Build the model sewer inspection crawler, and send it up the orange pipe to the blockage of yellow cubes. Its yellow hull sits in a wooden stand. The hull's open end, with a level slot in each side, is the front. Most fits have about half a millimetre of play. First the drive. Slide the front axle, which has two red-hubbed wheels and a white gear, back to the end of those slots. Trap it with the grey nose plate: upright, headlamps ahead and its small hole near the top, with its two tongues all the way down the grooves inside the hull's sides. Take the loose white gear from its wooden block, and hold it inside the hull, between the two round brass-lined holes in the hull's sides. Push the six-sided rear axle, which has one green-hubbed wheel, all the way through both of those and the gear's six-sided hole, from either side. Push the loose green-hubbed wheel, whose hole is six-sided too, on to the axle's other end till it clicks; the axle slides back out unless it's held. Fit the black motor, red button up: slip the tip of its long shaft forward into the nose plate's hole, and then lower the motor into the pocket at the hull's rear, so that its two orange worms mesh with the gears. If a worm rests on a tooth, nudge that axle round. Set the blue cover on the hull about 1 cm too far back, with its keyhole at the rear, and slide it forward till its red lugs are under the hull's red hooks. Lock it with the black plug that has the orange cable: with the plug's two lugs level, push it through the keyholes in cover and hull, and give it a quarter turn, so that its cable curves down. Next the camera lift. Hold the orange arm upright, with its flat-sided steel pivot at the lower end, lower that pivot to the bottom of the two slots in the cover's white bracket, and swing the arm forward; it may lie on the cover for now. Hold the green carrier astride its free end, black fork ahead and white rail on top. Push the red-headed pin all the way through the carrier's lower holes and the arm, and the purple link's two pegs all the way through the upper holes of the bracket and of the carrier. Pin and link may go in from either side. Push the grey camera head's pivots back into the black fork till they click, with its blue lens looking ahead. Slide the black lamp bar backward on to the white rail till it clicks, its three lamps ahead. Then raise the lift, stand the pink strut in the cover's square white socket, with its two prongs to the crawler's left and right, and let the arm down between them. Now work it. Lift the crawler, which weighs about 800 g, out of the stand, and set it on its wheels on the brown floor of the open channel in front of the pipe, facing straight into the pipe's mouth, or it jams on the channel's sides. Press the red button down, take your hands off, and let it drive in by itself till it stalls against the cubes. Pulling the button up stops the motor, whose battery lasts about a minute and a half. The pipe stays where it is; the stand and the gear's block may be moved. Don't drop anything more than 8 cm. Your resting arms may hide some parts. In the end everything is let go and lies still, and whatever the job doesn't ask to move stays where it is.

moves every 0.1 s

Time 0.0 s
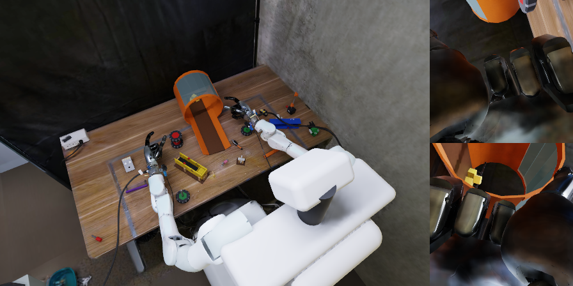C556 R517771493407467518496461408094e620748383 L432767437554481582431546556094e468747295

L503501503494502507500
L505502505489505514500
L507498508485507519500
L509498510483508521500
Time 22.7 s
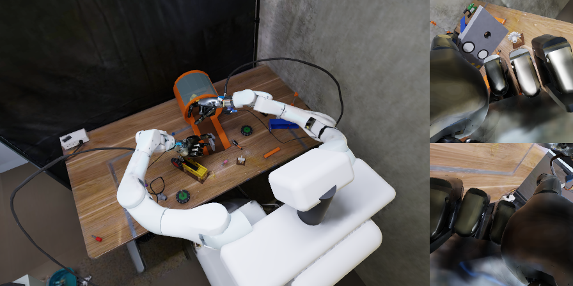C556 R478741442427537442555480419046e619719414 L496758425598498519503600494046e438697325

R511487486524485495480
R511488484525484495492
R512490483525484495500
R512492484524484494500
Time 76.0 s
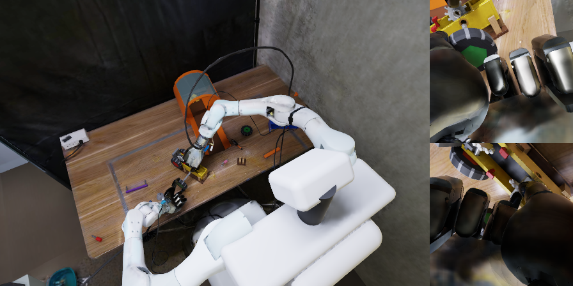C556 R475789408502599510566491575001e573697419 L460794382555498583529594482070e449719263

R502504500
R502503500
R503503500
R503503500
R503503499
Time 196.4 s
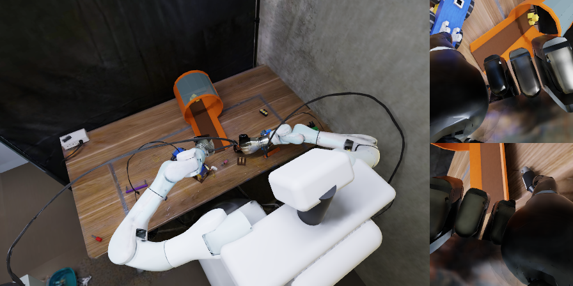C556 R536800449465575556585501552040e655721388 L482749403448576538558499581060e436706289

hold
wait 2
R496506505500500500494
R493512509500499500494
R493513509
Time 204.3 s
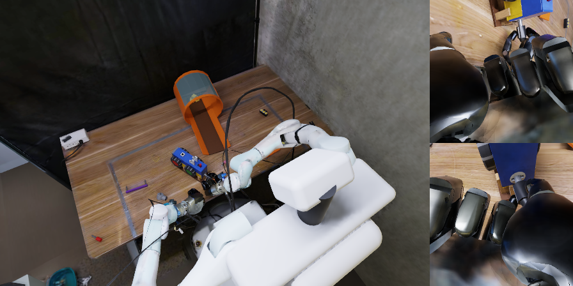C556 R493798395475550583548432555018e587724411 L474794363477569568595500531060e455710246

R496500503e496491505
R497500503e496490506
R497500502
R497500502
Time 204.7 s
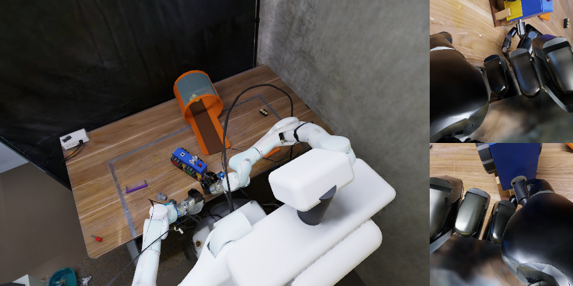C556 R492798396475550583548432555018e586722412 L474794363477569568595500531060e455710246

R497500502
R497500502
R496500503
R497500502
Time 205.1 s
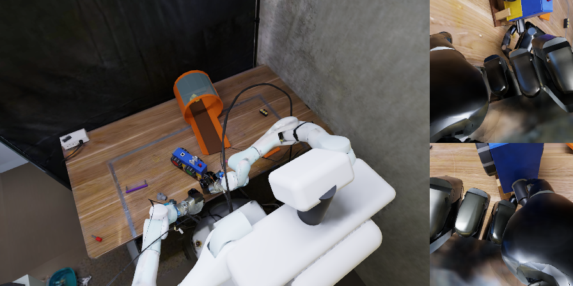C556 R491798397475550583548432555018e586721412 L474794363477569568595500531060e455710246

R498500501
R500500500
hold
R501499500
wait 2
R501499500494500504490
R501499500489500508490
R502499501486500510490
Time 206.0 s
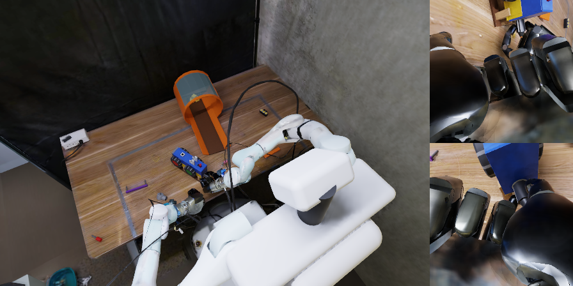C556 R491798397471556578552441562018e592719415 L474794363477569568595500531060e455710246

R502499501485500511490
R502500502485500511490
R502500502485501511490
R502500501485501511490
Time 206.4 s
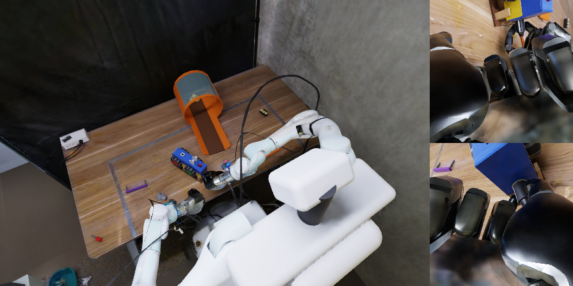C556 R491798397461566565559464572018e608717417 L474794363477569568595500531060e455710246

R502500501485501511490
R502500502485501510490
R502500502485501510490
R502500502486501511490
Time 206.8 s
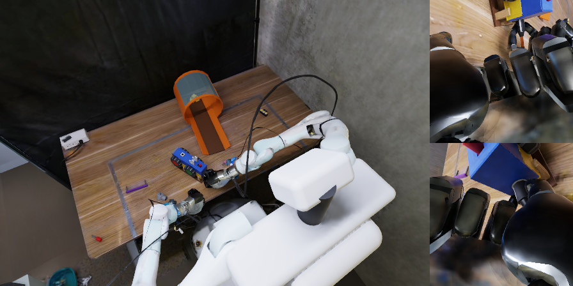C556 R491798397451571550563489577018e620716416 L474794363477569568595500531060e455710246

R502501502486501511490
R501501502485500511490
R501501502485500510490
R501501502485501510490
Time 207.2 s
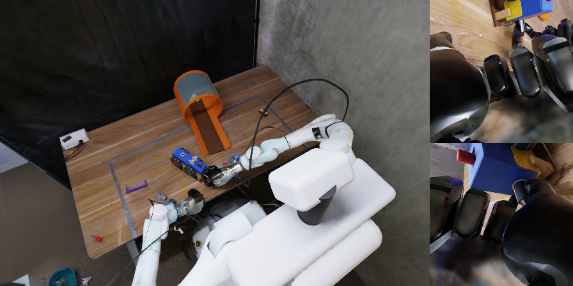C556 R491798397440572535562515577018e626718412 L474794363477569568595500531060e455710246

R501501502485501511490
R501501502485501511490
R501501502485501510490
R500501501485501510490
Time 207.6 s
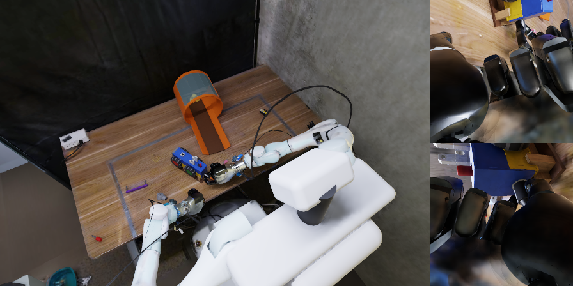C556 R491798397431569522559537572018e628722409 L474794363477569568595500531060e455710246

R500501501486501511490
R500502501486501511490
R500502501485500511490
R499502501485500510490
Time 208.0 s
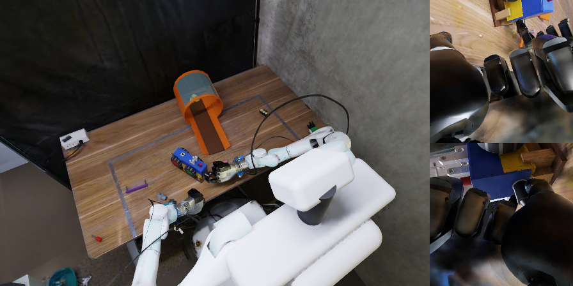C556 R491798398421560508552560561018e625729405 L474794363477569568595500531060e455710246

R499502501486501510490
R499502501492501506490
R499502500498501502490
hold
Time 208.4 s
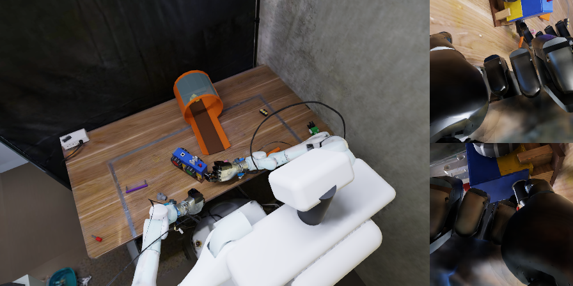C556 R491798398416554501546571553018e622734401 L474794363477569568595500531060e455710246

hold
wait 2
R500500501500500500517
R500500501500500500517
R500500501500500500512
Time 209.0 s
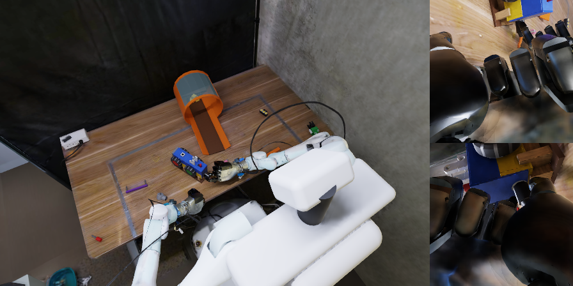C556 R491798398416554502546571553029e622734401 L474794363477569568595500531060e455710246

hold
hold
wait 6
R512485500
R525471500
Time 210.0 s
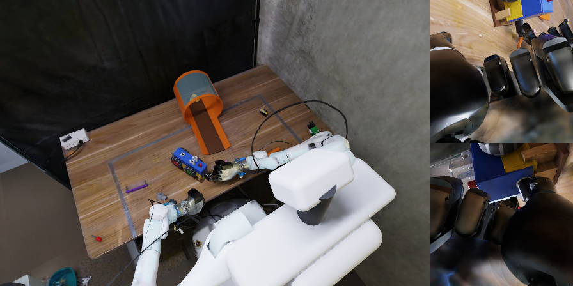C556 R494795397415553501546572553030e626732402 L474794363477569568595500531060e455710246

R542467510497502499507
R554471518494503497507
R561483527490506496500
R562490533487508495500
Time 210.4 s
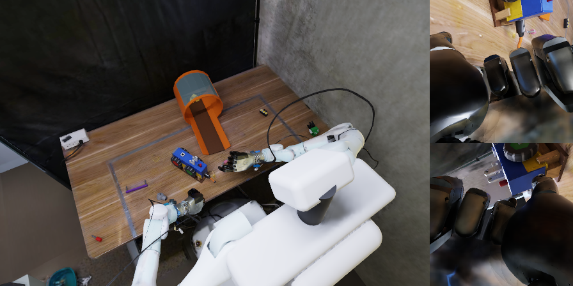C556 R514785405417556499551576541036e643719402 L474794363477569568595500531060e455710246

R551498527489507495500
R539500520491506496500
R532499515492505496500
R533499515492505496500
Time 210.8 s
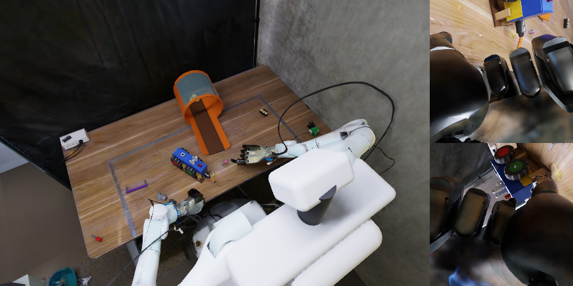C556 R529784413420560498558577526036e652711400 L474794363477569568595500531060e455710246

R533499516491505497500
R532500516491505497500
R533501514490505497500
R535503512490504497500
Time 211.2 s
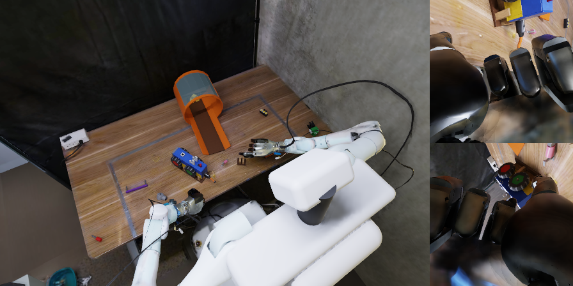C556 R540783420423564497563577512036e659707393 L474794363477569568595500531060e455710246

R549506518485507496500e526522447
R563507526479510494500e526517448
R581507537471516492500e526500457
R599508548466521489500e525483468
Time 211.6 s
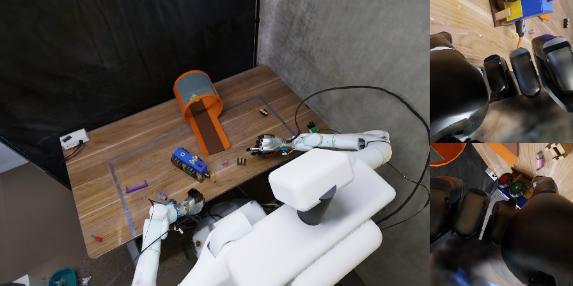C556 R553784427426566489567574491036e664709385 L474794363477569568595500531060e455710246

R602510548464523487500e520476480
R591511540466521487500e512478490
R566515526472516488500
R549516518474513490500
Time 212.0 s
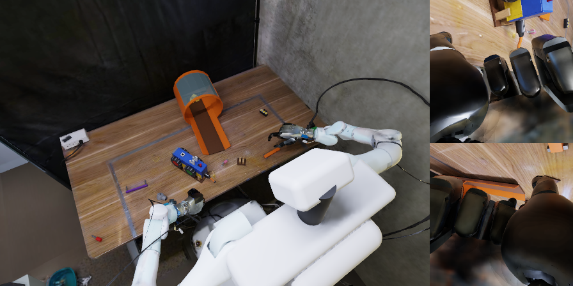C556 R583788441431569477567548444036e668703381 L474794363477569568595500531060e455710246

R540516516474513490500e498503502
R535518515475513490500e498508500
R523515512478512493500
R516516509480511493500
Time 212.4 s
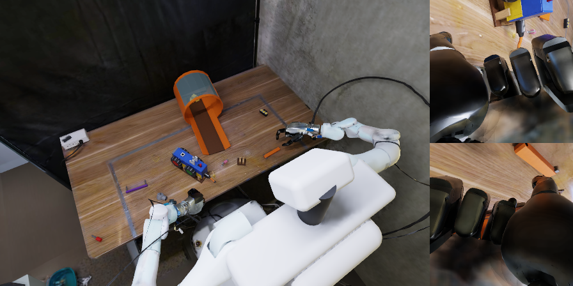C556 R595795446434566466558517420036e667704381 L474794363477569568595500531060e455710246

R508517501483509493500
R504517497486507494500e502508493
R501512493491503496500e503511490
R498503498497502500500
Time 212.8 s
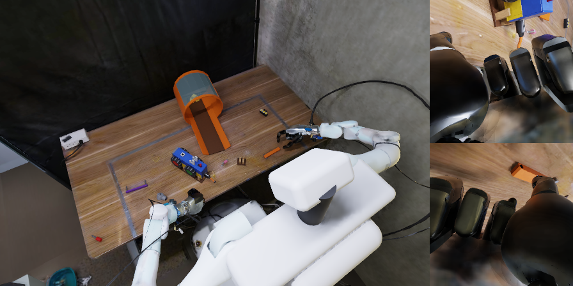C556 R597800445435565460552499414036e668705380 L474794363477569568595500531060e455710246

R498498501
hold
hold
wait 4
R498502499
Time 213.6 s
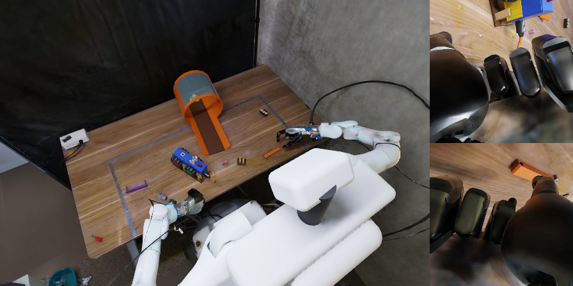C556 R597800445435565460552500414036e668706380 L474794363477569568595500531060e455710246

R496504497
R496504497e501515489
R496505496e501519486
R493502500501501502500
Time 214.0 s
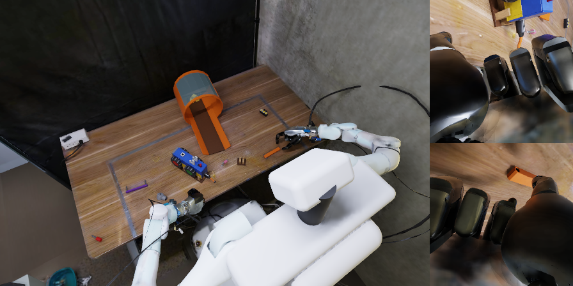C556 R596802443436565459552498415036e668709377 L474794363477569568595500531060e455710246

R493500501
R495502499
R495505497e500511492
R496505496e499513491
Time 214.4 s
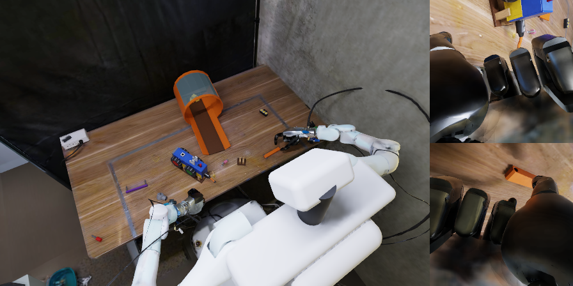C556 R594804443435565460552499415036e668712375 L474794363477569568595500531060e455710246

R494502498
R494502500
R495503498
R495504498
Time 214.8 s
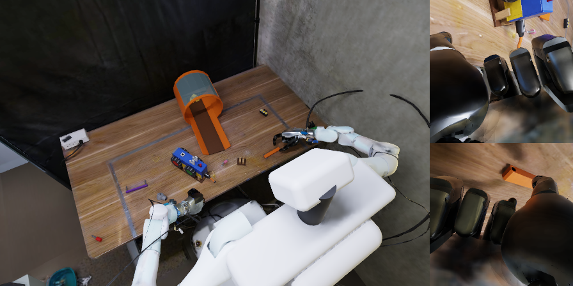C556 R592804442435565460552500414036e668715374 L474794363477569568595500531060e455710246

R495505496
R495504496
R495504496
R495505496e498508495
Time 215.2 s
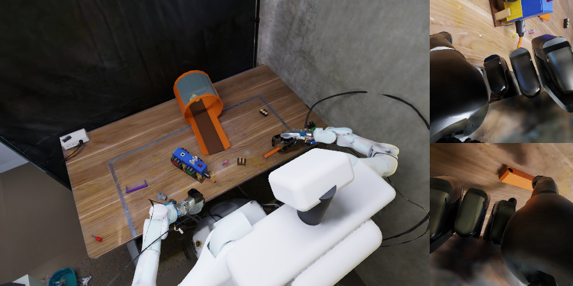C556 R591806441435565460552500415036e668716373 L474794363477569568595500531060e455710246

R496506496e498508495
R495504498
R494503499
R495504497
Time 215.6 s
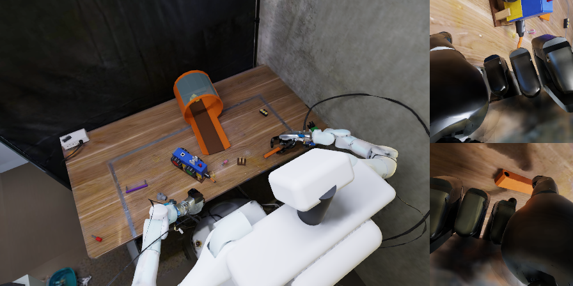C556 R589808440435565460552500414036e667718372 L474794363477569568595500531060e455710246

R495505497501500501496
R495505497
R495505497
R495504497500500500494
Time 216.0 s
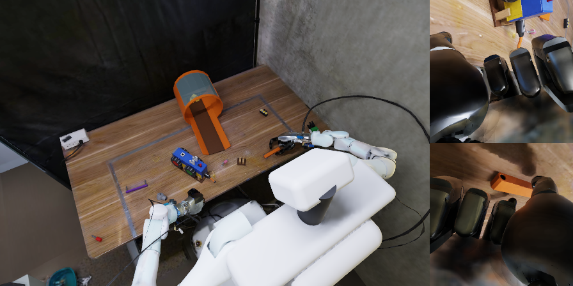C556 R588809439434565461552501414033e667719371 L474794363477569568595500531060e455710246

R494505497500500500494
R495504496
R497504497
R499503499
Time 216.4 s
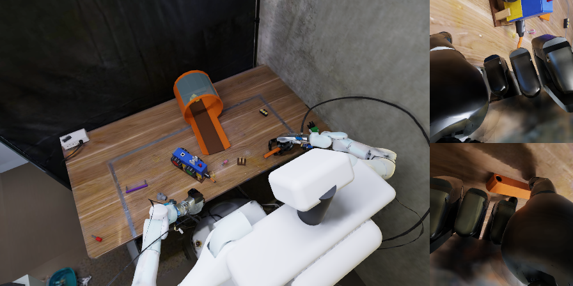C556 R586810439434565461552501414028e666720371 L474794363477569568595500531060e455710246

R500504499
R500504500
R500500500
R500500500
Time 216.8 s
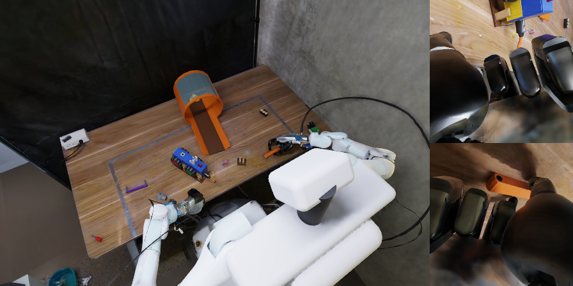C556 R586810439434564461552501414028e666720371 L474794363477569568595500531060e455710246

hold
hold
hold
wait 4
R500500500500500500473
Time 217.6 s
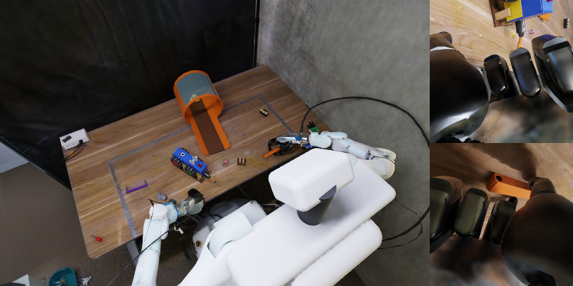C556 R586810439434564461552501414022e666720371 L474794363477569568595500531060e455710246

R500500500500500500473
R501501500500500500487
R501501500500500500487
R501501500500500500487
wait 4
R499481499501500500490 L502492506504494505500
